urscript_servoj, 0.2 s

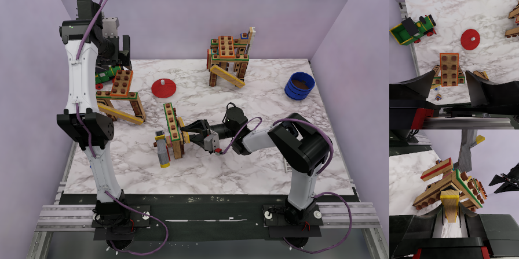R joints 38 112 46 64 -63 -56, 269 79 126, -20 98 -3, 59 14 80, 31. L joints 3 127 151 -80 6 4, 486 322 256, 56 -7 -83, -5 -100 6, 82. Camera -107 49 848, 48 -1 -88, -1 -100 0
servoj([0.6620, 1.9564, 0.7970, 1.1088, -1.1046, -0.9857]) # right
rq_move(163) # right
servoj([0.0470, 2.2160, 2.6347, -1.3953, 0.0987, 0.0615]) # left
rq_move(14) # left

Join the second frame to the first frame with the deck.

rq_move(194) # right
servoj([0.0249, 2.2947, 2.7250, -1.4669, 0.0385, 0.0840]) # left
rq_move(15) # left
